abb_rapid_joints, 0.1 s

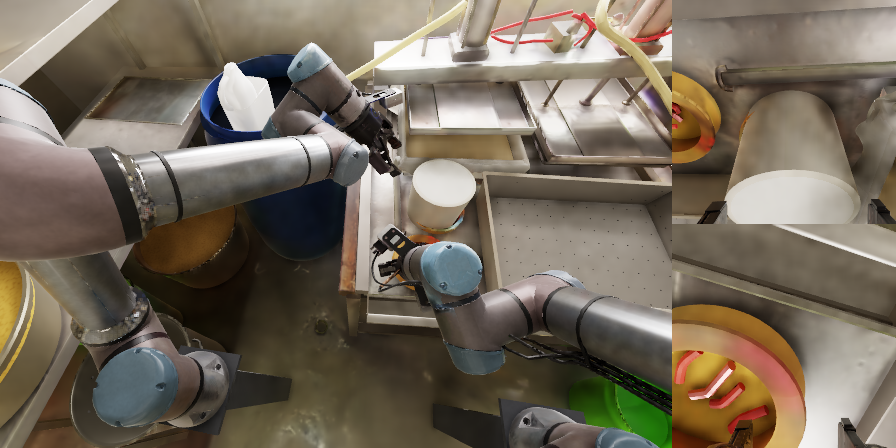R joints 117 -88 143 -169 -93 7, 340 -70 44, 39 15 -91, -34 94 0, 57. L joints 52 -69 97 -145 -120 46, 550 -42 192, 0 -65 -76, 100 0 0, 88. Camera 54 2 703, 50 14 -86, 15 -99 -7
T_ROB_R: MoveAbsJ [117.0,-87.7,142.6,-169.0,-92.7,7.1], vmax, fine, tool0;
T_ROB_R: g_MoveTo 56.7;
T_ROB_L: MoveAbsJ [52.3,-68.6,96.9,-145.4,-120.1,45.5], vmax, fine, tool0;
T_ROB_L: g_MoveTo 87.6;

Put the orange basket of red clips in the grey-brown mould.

T_ROB_R: MoveAbsJ [116.7,-85.8,143.1,-171.5,-92.6,6.8], vmax, fine, tool0;
T_ROB_R: g_MoveTo 56.2;
